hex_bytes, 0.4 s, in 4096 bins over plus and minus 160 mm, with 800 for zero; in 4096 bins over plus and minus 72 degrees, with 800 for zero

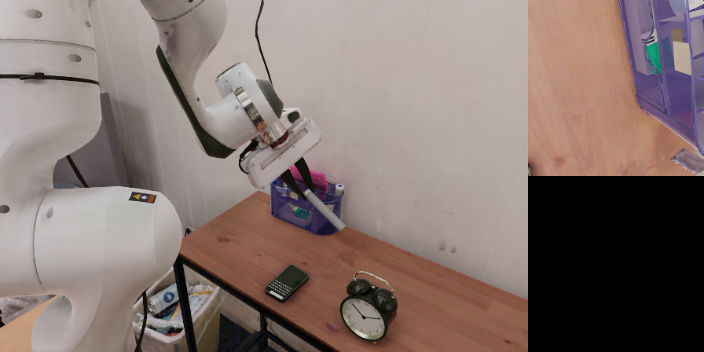R 87 495 813, 46 89 -3, 75 -37 55, 20. Camera 653, -1 48 88, 100 3 0

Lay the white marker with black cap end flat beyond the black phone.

8526C790A7E573F664D45
